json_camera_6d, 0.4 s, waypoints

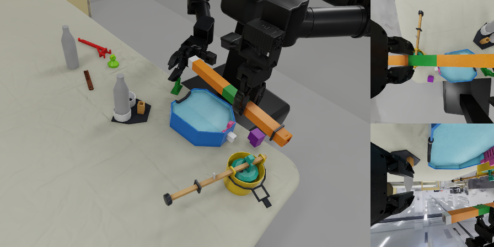R -63 -210 1133, -47 66 -58, 4 -64 -77, 47. L 189 -48 840, 0 68 73, 79 -45 42, 33. Camera 865, 13 -68 -72
{"right": {"position": [-0.063, -0.210, 1.133], "rotation": [0.879, 0.389, -0.276, 0.042, -0.640, -0.768], "gripper": 0.047}, "left": {"position": [0.189, -0.048, 0.840], "rotation": [-0.610, -0.583, 0.537, 0.792, -0.447, 0.415], "gripper": 0.033}}

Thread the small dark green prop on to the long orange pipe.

{"right": {"position": [-0.063, -0.209, 1.133], "rotation": [0.879, 0.389, -0.276, 0.041, -0.639, -0.768], "gripper": 0.048}, "left": {"position": [0.189, -0.053, 0.952], "rotation": [-0.562, -0.596, 0.573, 0.826, -0.364, 0.431], "gripper": 0.000}}
